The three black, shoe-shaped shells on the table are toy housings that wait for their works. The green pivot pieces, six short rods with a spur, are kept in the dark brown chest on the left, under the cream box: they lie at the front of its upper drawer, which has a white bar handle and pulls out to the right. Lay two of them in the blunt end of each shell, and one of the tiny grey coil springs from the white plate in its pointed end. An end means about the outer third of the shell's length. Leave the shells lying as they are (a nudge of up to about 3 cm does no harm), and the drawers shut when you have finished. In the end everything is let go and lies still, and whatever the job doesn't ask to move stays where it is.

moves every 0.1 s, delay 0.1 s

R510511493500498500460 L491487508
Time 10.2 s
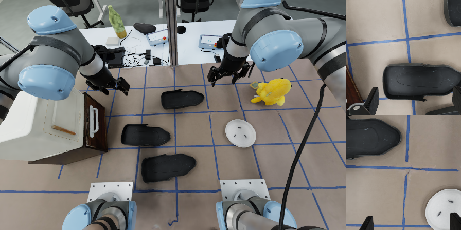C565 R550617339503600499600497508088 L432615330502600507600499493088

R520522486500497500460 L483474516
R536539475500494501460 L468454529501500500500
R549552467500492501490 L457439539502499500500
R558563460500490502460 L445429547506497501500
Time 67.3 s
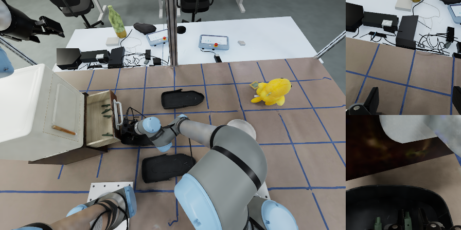C565 R417688310434574514508488599019 L381571367483574565597500525088

R534412509
R528401507
R516394503498499499500
R506390500496499498500
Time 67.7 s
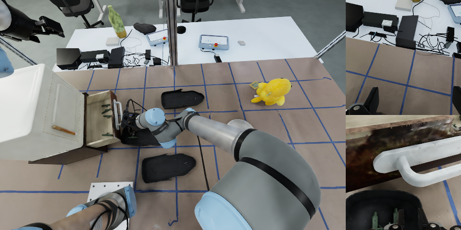C565 R424664312434574514507488599019 L381571367483574565597500525088

R485404494486497492500
R468420487477495486500
R452446481469494480500
R443466477463493477500
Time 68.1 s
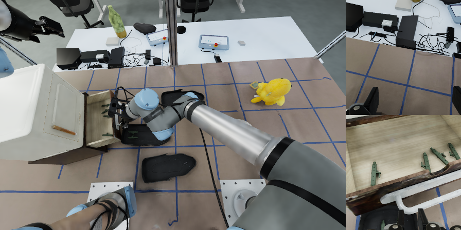C565 R417644311442581499504504600019 L381571367483574565597500525088

R438495475468494480500
R435516474475495484500
R442532475484497490500
R449542477491498494500
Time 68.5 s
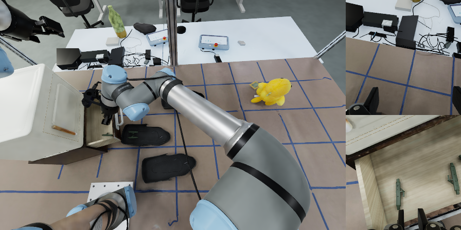C565 R404644306453586478501525597019 L381571367483574565597500525088

R461541481495499497500
R471536485497500498500
R481525490
R489516494
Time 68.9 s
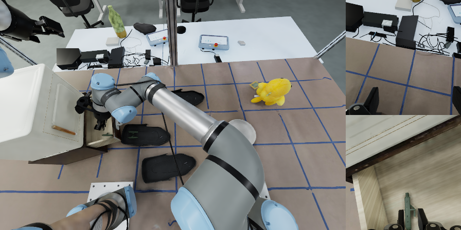C565 R395654302456586475502529596019 L381571367483574565597500525088

R494509497
R497505498
R499502499
hold
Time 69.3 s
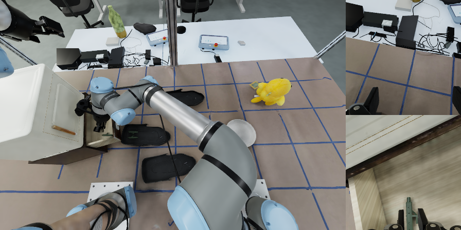C565 R393656301456586474502530596019 L381571367483574565597500525088

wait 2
R496506498
R492511496499500500500
R488516494
R485518492498500501500
R484520491
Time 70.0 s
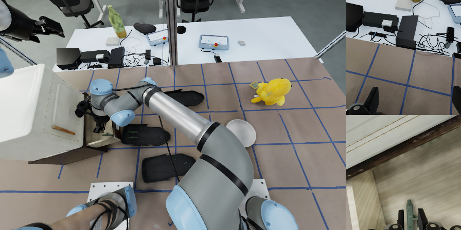C565 R391659300456586473502530595019 L381571367483574565597500525088

R483520491497500501500
R486520493
R490519495
R494518497
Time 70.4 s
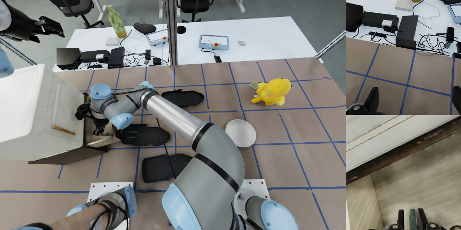C565 R388664298456585472502532595019 L381571367483574565597500525088

R496516498
R498512499
R499509499
R500505499
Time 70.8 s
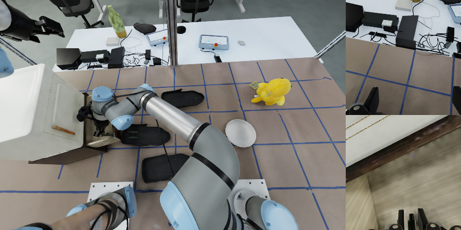C565 R387667298455585472502532595019 L381571367483574565597500525088

R500503499
hold
hold
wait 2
R500500500500500500480
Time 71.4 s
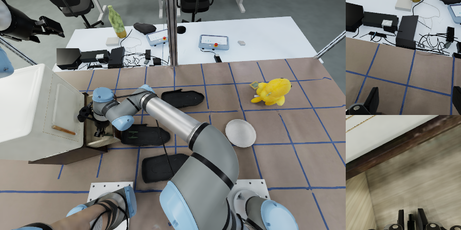C565 R387668297455585471502533595019 L381571367483574565597500525088

R500500500500500500480
R500499500500500500480
hold
R500499500500500500491
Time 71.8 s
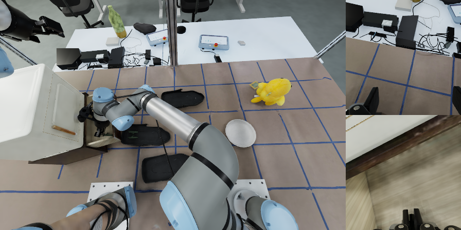C565 R387668297455585471502533594010 L381571367483574565597500525088

R500499500500500500491
R500483500500500500491
R500466500
R501443500
R502424500
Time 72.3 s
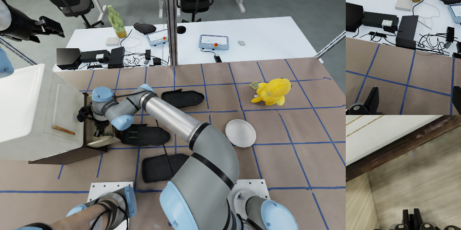C565 R387662297456585471502533594010 L381571367483574565597500525088

R518419489501499500491
R535420478502499500491
R556438464507497501491
R574458453511495501491
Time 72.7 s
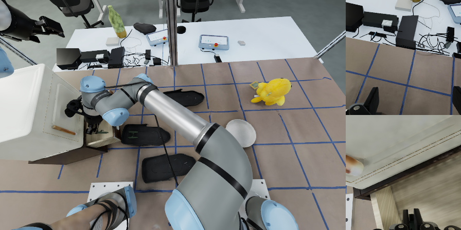C565 R392645294456585472501532595010 L381571367483574565597500525088

R586476446516494502491
R592487442518492502491
R596494439520492502491
R597498438521491502491
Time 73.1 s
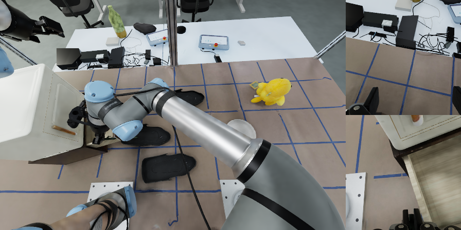C565 R415639279456588482495518598010 L381571367483574565597500525088

R598500438521491502491
R598501438521491502491
R591511442519492502491
R585520446518493502491
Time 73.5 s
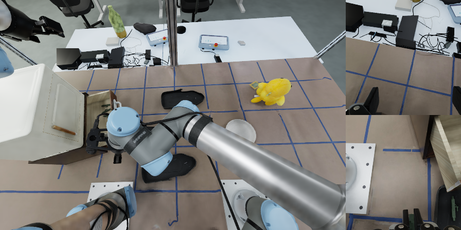C565 R438640264456590494487501599010 L381571367483574565597500525088

R568533457515494501491
R554542466512496501491
R537550477508497501491
R525555484506498501491
